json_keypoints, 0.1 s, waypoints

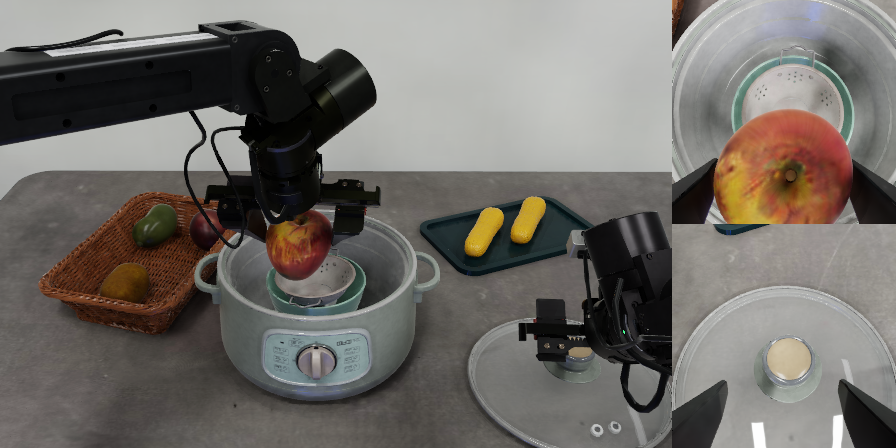R 231 -287 109, 72 -6 -69, -9 -100 0, 65. L 302 21 198, 48 -5 -88, -11 -99 0, 70. Camera -331 -7 581, 86 -2 -50, -2 -100 0
{"right": {"points": [145.3, -279.3, 192.1, 235.0, -244.3, 108.8, 227.8, -329.1, 108.8]}, "left": {"points": [244.7, 26.6, 302.8, 297.2, -24.0, 197.5, 307.4, 65.1, 197.9]}}

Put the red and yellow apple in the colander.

{"right": {"points": [145.3, -280.0, 192.2, 235.1, -244.8, 108.8, 227.6, -330.6, 109.0]}, "left": {"points": [237.4, 21.3, 298.5, 291.3, -8.1, 192.5, 296.4, 40.6, 192.9]}}
